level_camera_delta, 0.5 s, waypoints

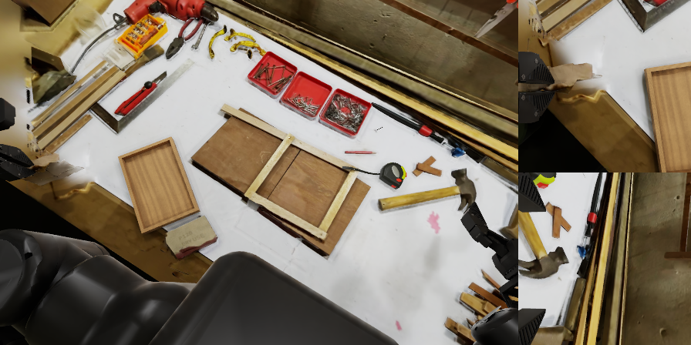R 512 636 105, 23 59 77, 96 0 -28, 108. L -514 620 189, 0 100 -1, 25 -1 -97, 9. Camera 771, 0 96 28, 100 0 0

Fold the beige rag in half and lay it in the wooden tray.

L555460497501542500491
